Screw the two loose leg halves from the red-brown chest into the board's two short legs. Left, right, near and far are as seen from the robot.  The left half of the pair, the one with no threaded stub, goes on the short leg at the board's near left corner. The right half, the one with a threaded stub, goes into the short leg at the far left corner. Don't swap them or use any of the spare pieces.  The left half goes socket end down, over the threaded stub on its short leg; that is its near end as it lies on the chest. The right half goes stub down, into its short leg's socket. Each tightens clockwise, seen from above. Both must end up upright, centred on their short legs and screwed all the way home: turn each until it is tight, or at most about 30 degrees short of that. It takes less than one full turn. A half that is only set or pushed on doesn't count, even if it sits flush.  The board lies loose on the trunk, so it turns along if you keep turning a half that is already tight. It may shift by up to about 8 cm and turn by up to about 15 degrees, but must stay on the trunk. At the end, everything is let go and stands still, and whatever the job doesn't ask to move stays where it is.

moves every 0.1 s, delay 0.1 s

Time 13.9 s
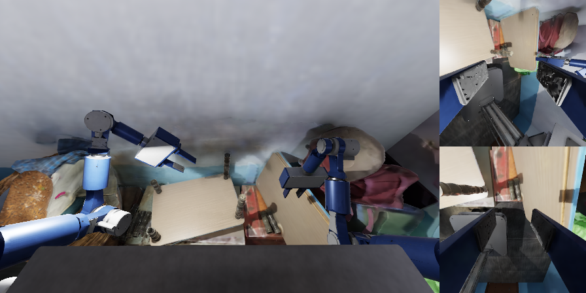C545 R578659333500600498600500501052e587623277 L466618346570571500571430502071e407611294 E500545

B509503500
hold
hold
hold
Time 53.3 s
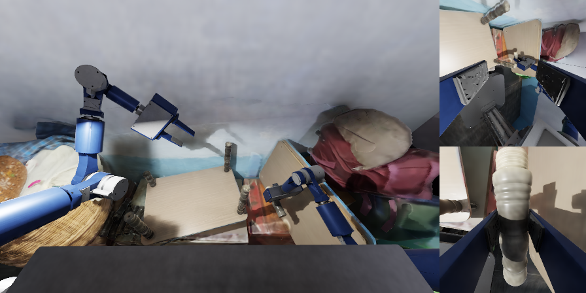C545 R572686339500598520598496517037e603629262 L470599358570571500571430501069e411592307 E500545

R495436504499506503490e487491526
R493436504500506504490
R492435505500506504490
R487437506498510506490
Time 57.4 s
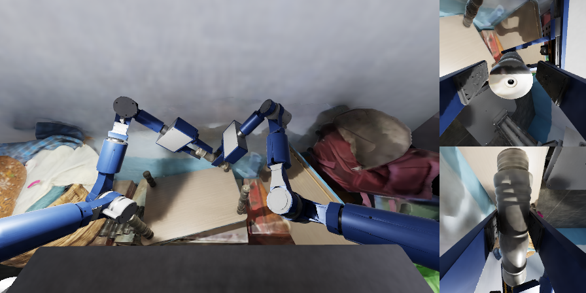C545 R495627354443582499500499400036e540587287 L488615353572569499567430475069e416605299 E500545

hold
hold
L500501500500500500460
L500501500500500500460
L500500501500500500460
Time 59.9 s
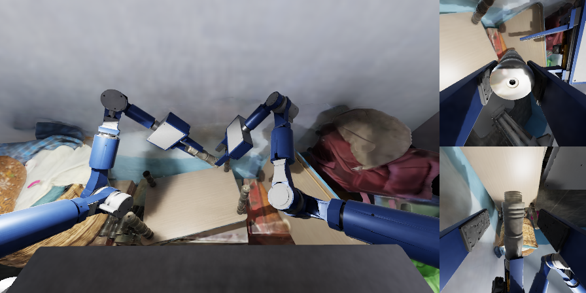C545 R501619354443582499500499400072e542585289 L474613355567574498574433493039e412601302 E500545

R512483500 L454520515482476513490
R508489500 L455522515483475513490
R504494501 L454522515483474513490
R502498500 L453523515484473513490
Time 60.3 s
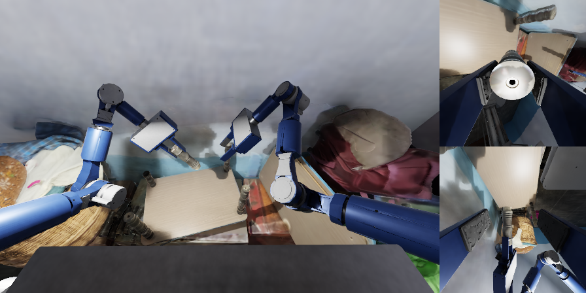C545 R505613354443582499500499400072e543583291 L454623361550586499579454540039e407597305 E500545

L455523515486473513490
L455522515488472513490
L454521515489471513490
L454522515490470513490
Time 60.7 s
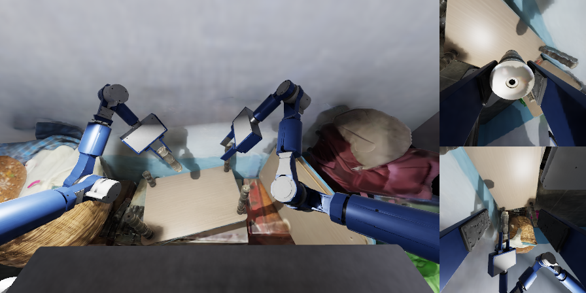C545 R505613354443582499500499400072e543582292 L434632368532595499560480578039e404593307 E500545

L453522516492470513490
L455522515494470513490
L455522515495469513490
L460519512496473511490
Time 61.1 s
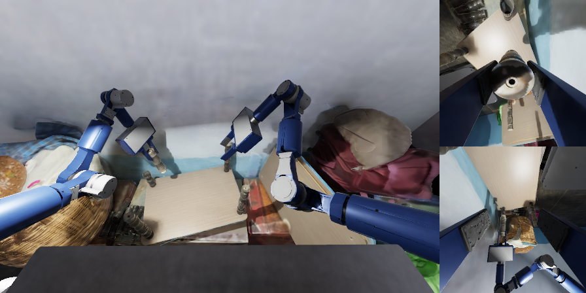C545 R505613354443582499500499400072e543582292 L414642374513599500519498598039e402590308 E500545

L465516511498477510490
L475516508499484507490
L482517506500489505490
L491513503500494503490
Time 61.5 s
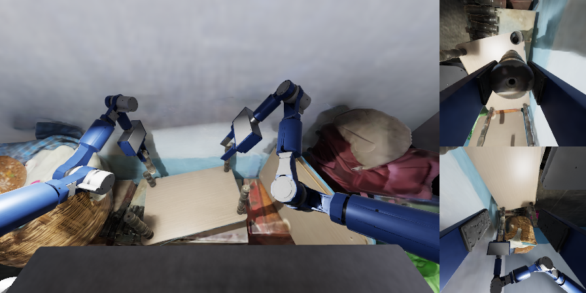C545 R505613354443582499500499400072e543582292 L403649378501600500492500600039e401587309 E500545

L498509501
L500505500
hold
hold
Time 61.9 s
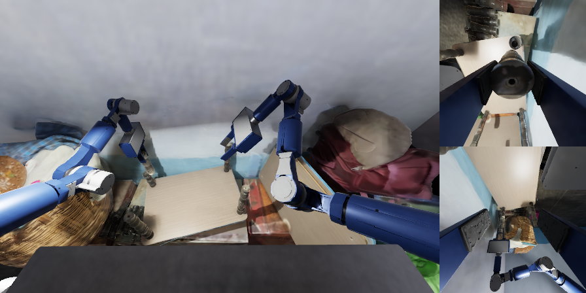C545 R505613354443582499500499400072e543582292 L402651379500600500491500600039e401587309 E500545

hold
L495501501
L491502502
L486503503
L482504503
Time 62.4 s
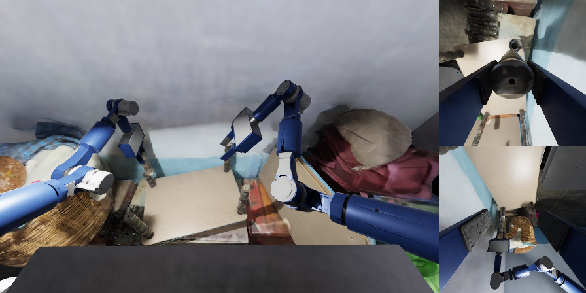C545 R505613354443582499500499400072e543582292 L398652379500600500491500600039e399587309 E500545

L483504503501500501490
L486504503
L490505501
L494505501
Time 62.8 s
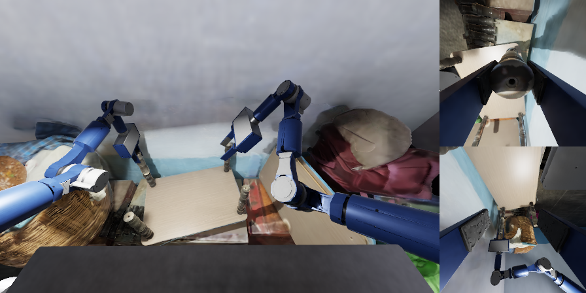C545 R505613354443582499500499400072e543582292 L392654380499600500491500600039e397586310 E500545

L497505500
L499503500
hold
hold
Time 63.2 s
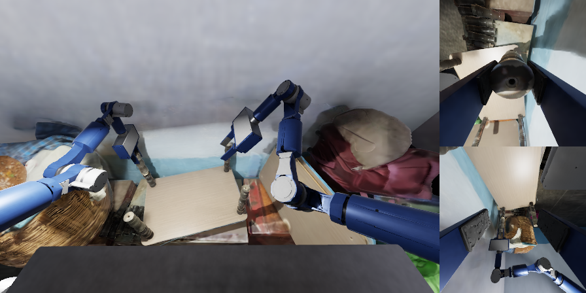C545 R505613354443582499500499400072e543582292 L391655380499600501491499600039e396585310 E500545

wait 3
L501502500
L500504500
L500504500
L500503500
L500504500
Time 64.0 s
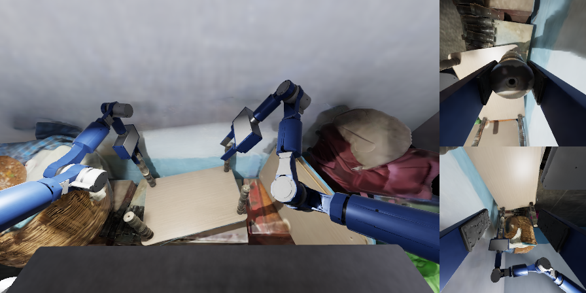C545 R505613354443582499500499400072e543582292 L392656381499600501491499600039e396586310 E500545

L500504500
L500504501
L500504501
L500504500
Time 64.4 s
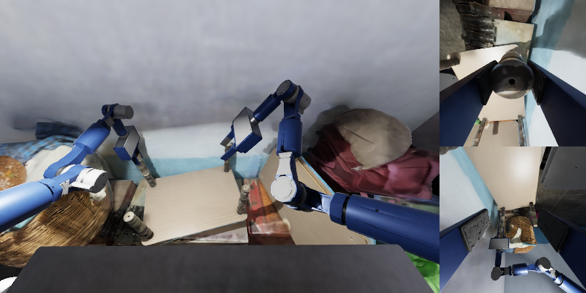C545 R505613354443582499500499400072e543582292 L391658380499600501491499600039e396586309 E500545

L500504500
L499503501
L499501501500514500490
L500499500500528500490
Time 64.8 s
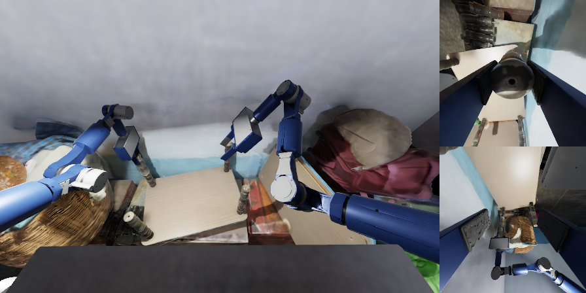C545 R505613354443582499500499400072e543582292 L391658381499600501500499600039e396586309 E500545

L501500500500531500490
L500501500500530501490
L499501500500530501490
L499501500500531500490
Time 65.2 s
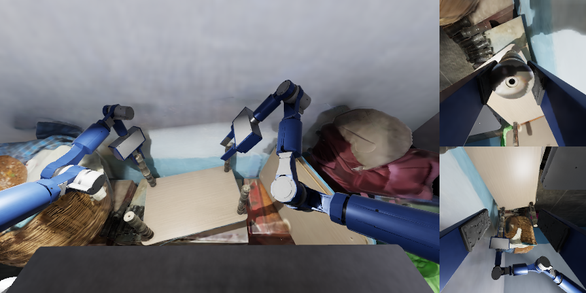C545 R505613354443582499500499400072e543582292 L392658381499600501547500588039e394586309 E500545

L500501500500531500490
L500501500499531500490
L500501500499531500490
L499501501500531501490
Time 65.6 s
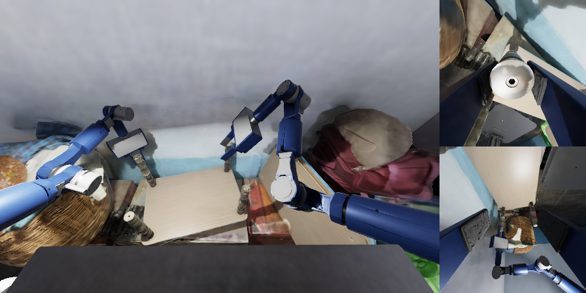C545 R505613354443582499500499400072e543582292 L392659381500600500583500556039e392585309 E500545

L500503500500531501490
L500504500500531500490
L499504500500531500490
L499504500500530500490
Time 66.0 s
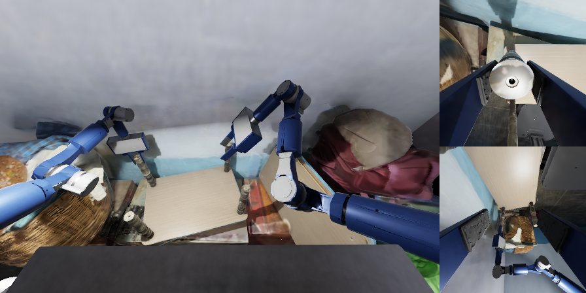C545 R505613354443582499500499400072e543582292 L392660381500600500600500510039e390584309 E500545

L499502500500530500490
L499501500500531501490
L500502500499531501490e502499501
L500501500499531500490e502498501
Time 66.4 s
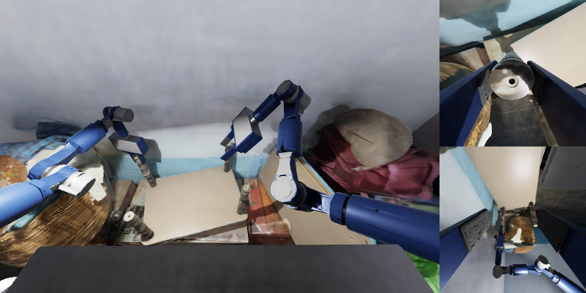C545 R505613354443582499500499400072e543582292 L392660382499600500593501463039e389584309 E500545

L500499500500531500490
L499499500500532501490
L500500500500532501490
L500500501500532500490
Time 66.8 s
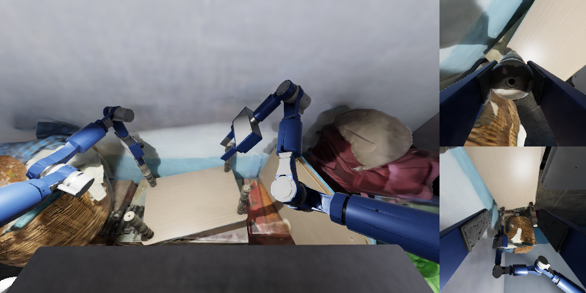C545 R505613354443582499500499400072e543582292 L392660381499600500568501427039e388583309 E500545

L500500500500500500490
L500500500500500500490
L499501500500510500490
L499499500500503500490
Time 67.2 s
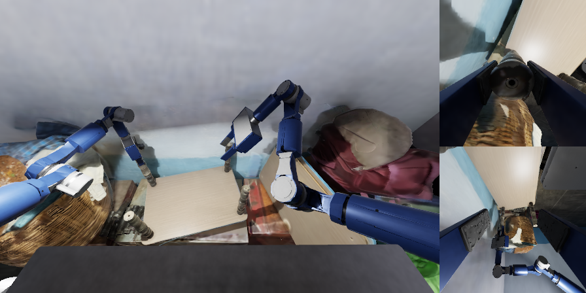C545 R505613354443582499500499400072e543582292 L392660381499600500556501417039e388583309 E500545

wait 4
L500499500
L500498500
hold
L500499500
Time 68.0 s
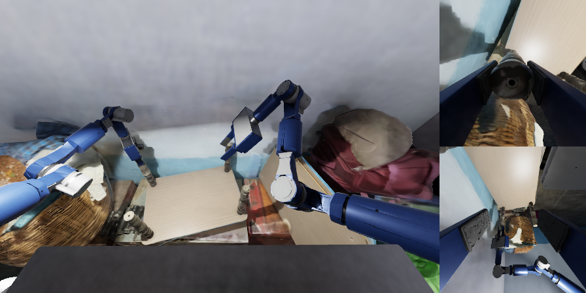C545 R505613354443582499500499400072e543582292 L392660381499600500556501417039e387583309 E500545

L500498500
L500498500
L500500500
hold
hold
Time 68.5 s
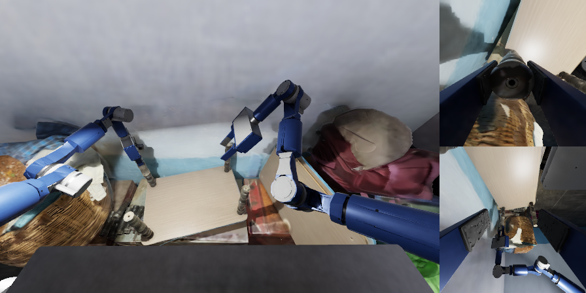C545 R505613354443582499500499400072e543582292 L392660381499600500557500418039e387582309 E500545

hold
L500501500500505500490
L500503500500510500490
L500500500500500500490
L500500500500500500490
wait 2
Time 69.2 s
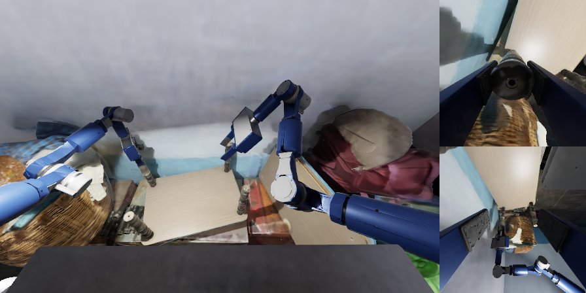C545 R505613354443582499500499400072e543582292 L392660381499600500553500415039e387582309 E500545

hold
L500501500500500500531
L500500500500500500531
L500500500500500500521
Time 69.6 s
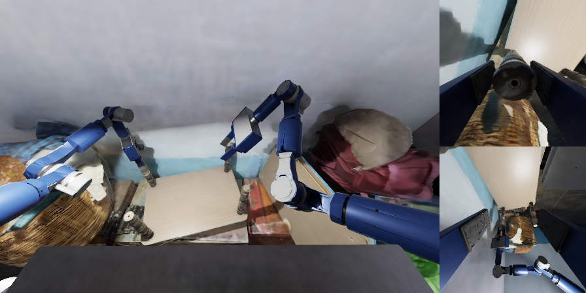C545 R505613354443582499500499400072e543582292 L392660381499600500551500414069e387582309 E500545

hold
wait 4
L500490500
L500479500
L501464498
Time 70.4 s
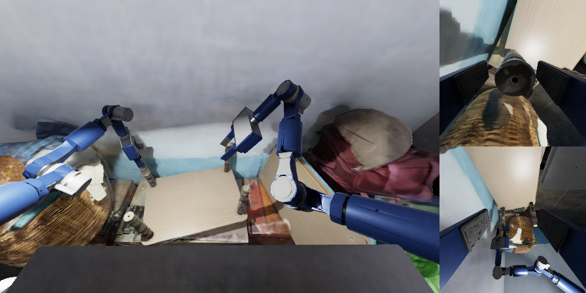C545 R505613354443582499500499400072e543582292 L392656381499600500551501414069e386581309 E500545

L502454495
L506464485
L509477475
L509487476
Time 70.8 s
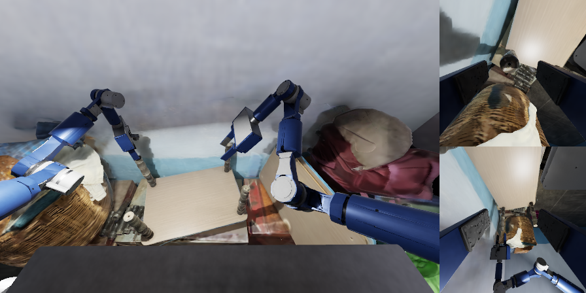C545 R505613354443582499500499400072e543582292 L395640375498600501551501414069e382581308 E500545

L507493480
L505497488
L503498493
L501499497
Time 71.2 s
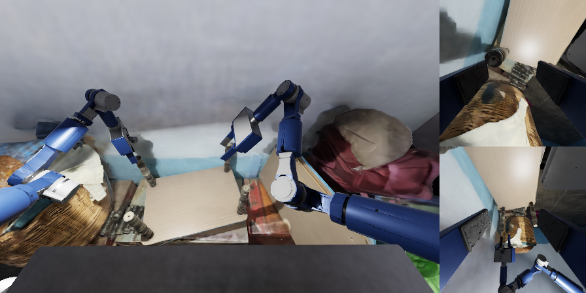C545 R505613354443582499500499400072e543582292 L397637369498600500551501414069e379585305 E500545

hold
hold
hold
hold
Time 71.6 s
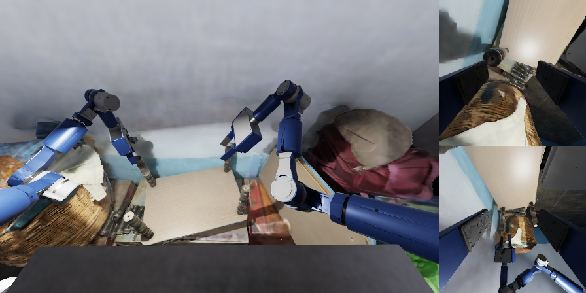C545 R505613354443582499500499400072e543582292 L397637369498600501551501414069e379585305 E500545

hold
hold
hold
hold
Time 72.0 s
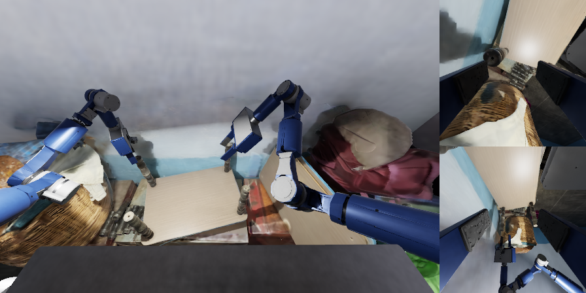C545 R505613354443582499500499400072e543582292 L397637369498600501551501414069e379585305 E500545

hold
hold
hold
hold
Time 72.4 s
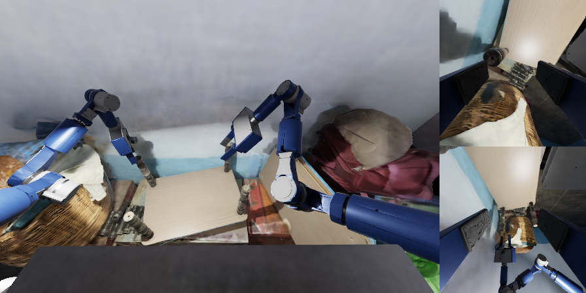C545 R505613354443582499500499400072e543582292 L397637369498600501551501414069e379585305 E500545

hold
hold
hold
hold
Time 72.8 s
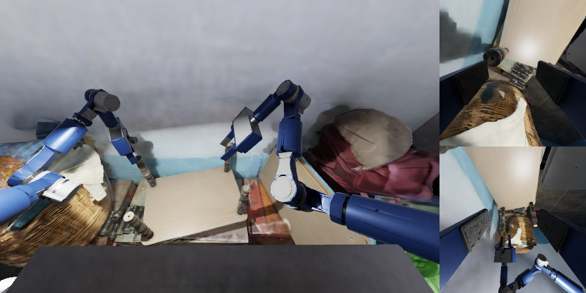C545 R505613354443582499500499400072e543582292 L397637369498600501551501414069e379585305 E500545

done
